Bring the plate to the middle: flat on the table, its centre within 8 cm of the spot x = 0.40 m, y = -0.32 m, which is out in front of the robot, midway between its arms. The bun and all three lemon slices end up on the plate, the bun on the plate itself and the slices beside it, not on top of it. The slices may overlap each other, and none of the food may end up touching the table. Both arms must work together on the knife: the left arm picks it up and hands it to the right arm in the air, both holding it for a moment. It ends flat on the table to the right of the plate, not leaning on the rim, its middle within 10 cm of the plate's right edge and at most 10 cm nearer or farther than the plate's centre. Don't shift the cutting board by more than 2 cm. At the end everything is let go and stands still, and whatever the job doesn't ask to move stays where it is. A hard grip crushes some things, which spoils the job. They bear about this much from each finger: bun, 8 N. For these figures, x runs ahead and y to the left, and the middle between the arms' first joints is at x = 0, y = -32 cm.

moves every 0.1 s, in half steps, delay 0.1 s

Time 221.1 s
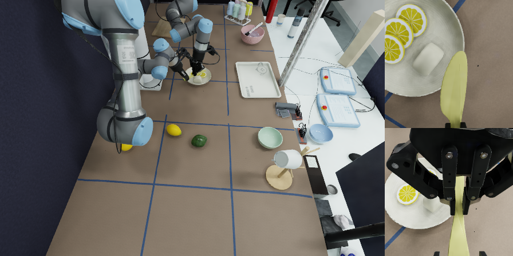C554 R491713502537589526557500418048 L504713511481597487559500419014

R502512504500500500460
R502508502500500500460
R500504502500500500460
hold
R500502502500500500460
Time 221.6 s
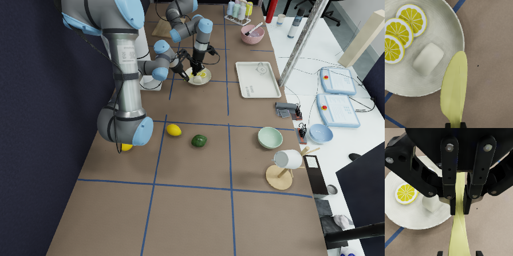C554 R491714502537589526557500418028 L504713511481597487559500419014

R500500502500500500473
R500500500500500500473
R500500500500500500473
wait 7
L500498500
L500498500500500500531
L500498500500500500531
